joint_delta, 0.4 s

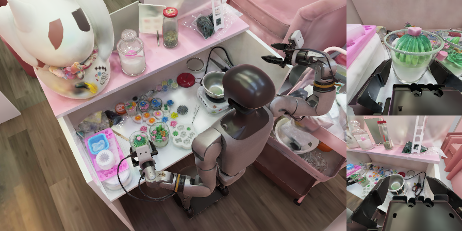R joints 40 -62 -106 -23 82 74 49, 165 -280 331, 88 36 -31, 36 -93 -5, 82. L joints 16 10 47 -13 -10 11 -60, 218 284 49, 95 -20 -25, -20 -98 3, 76. Camera -235 423 1005, 45 -30 -84, -55 -84 1

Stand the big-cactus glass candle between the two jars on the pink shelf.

L547606639295289700451459
